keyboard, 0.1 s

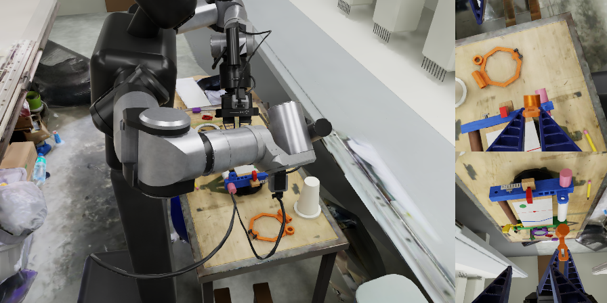R 89 635 808, -9 74 66, -99 0 -13, 39. L 26 672 890, 3 82 -58, -100 0 -6, 16. Camera 905, 0 62 79, 100 0 0

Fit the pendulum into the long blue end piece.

R> a1 r9 w18 k1 L> d10 r16 w11 k1 q1 x16
